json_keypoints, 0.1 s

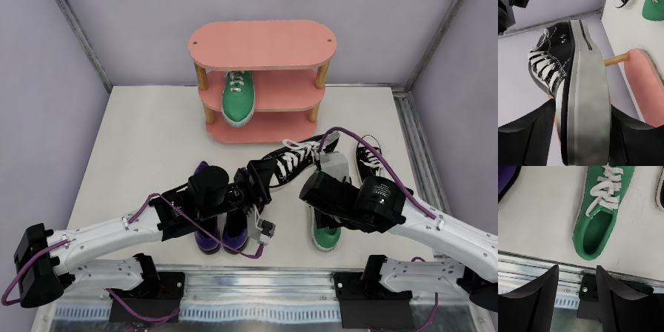R 133 -165 215, 55 6 -83, 19 -98 5, 40. L 210 -26 288, 42 -87 -26, -2 28 -96, 47. Camera -165 7 947, 51 2 -86, 1 -100 -2
{"right": {"points": [67.2, -172.3, 315.5, 127.4, -135.4, 213.9, 138.8, -194.7, 217.1]}, "left": {"points": [159.9, 78.6, 319.8, 209.7, -16.1, 256.1, 211.0, -35.0, 320.0]}}

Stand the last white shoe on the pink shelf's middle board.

{"right": {"points": [72.7, -171.9, 280.2, 142.8, -159.9, 178.9, 140.0, -219.5, 187.9]}, "left": {"points": [155.1, 88.8, 364.0, 224.5, -7.3, 342.5, 224.1, -10.0, 364.3]}}
